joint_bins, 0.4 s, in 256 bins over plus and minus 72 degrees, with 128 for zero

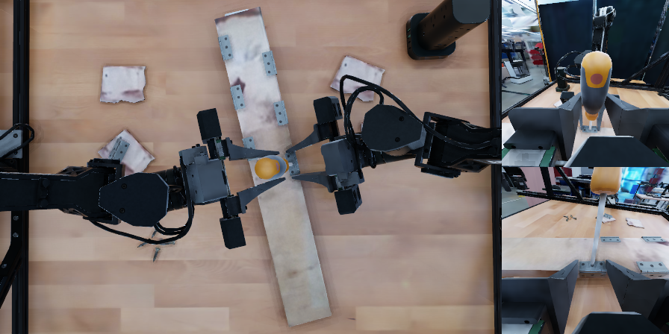R joints -10 102 27 46 -20 -16, 22 -61 56, -17 87 -46, 97 23 7, 40. L joints -4 101 39 57 -16 -2, 12 -16 179, 21 -97 -9, -98 -21 1, 32. Camera 2 14 750, 2 0 -100, -1 -100 0

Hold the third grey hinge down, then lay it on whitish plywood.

128 128 128 128 128 128 83 128 119 131 116 128 128 59
